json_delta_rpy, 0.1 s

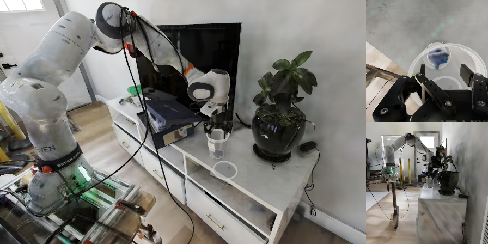R 511 -389 609, 4 2 -100, 40 -92 0, 65. Camera -203 -629 1168, 73 45 -52, 48 -88 -9

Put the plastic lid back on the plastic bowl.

{"arm": {"grip": 0.73}}
